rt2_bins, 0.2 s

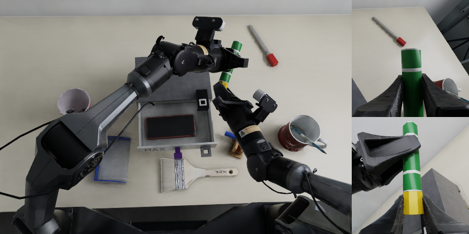R 316 -143 218, 93 31 -20, 4 -62 -78, 23. L 389 -169 247, 37 -71 -60, -49 -70 52, 24. Camera -3 -2 848, 36 -3 -93, -3 -100 2

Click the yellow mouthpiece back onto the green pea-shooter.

0 126 128 127 129 128 128 224 128 128 128 128 128 128 223
